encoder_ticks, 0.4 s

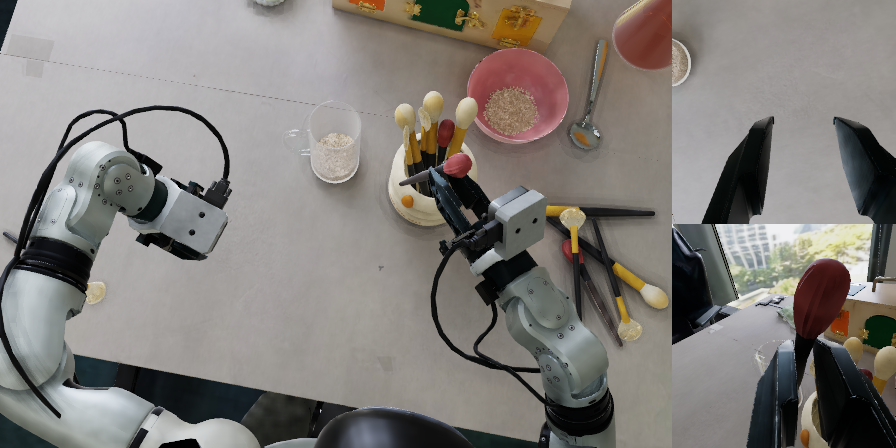R joints -39 -23 8 -29 54 51 -4, 339 5 230, 69 72 -3, 70 -68 -20, 10. L joints -61 93 -61 13 -33 -20 -82, 238 245 120, -3 -47 -88, -97 22 -8, 39. Camera 91 54 908, 24 6 -97, 25 -97 0
1601,1790,2136,1718,2661,2624,2001,10,1359,3110,1359,2199,1669,1824,1114,39

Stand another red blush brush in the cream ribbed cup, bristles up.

1481,1787,2080,1828,2761,2776,1922,0,1402,3162,1338,2255,1756,1717,1142,39
